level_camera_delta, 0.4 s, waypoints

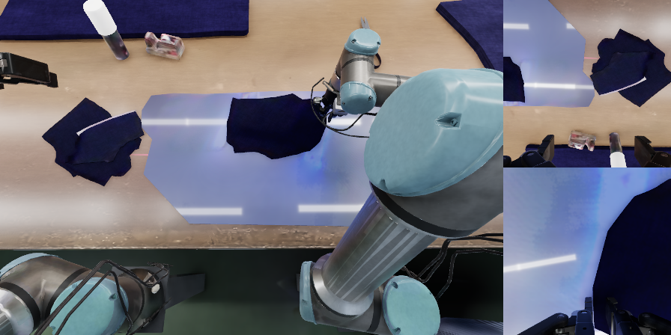R 265 733 487, 0 100 -1, -99 0 16, 19. L -377 334 292, 1 87 50, -100 2 -2, 87. Camera 756, 0 93 38, 100 0 0

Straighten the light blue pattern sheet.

R506473496501500500511
